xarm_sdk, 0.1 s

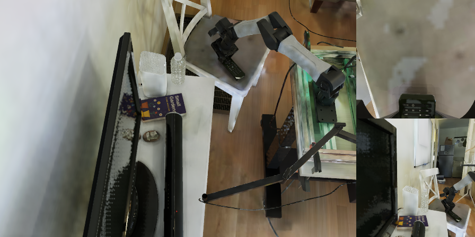R 349 -387 -105, 20 -21 -96, -75 -67 -1, 51. Camera 507 704 1321, 4 -46 -89, -100 -7 -1
arm.set_servo_cartesian([349.4, -386.9, -104.5, -179.4, -17.1, -48.4])
arm.set_gripper_position(581)

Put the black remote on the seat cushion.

arm.set_servo_cartesian([339.4, -376.5, -120.6, -180.0, -13.9, -47.7])
arm.set_gripper_position(120)
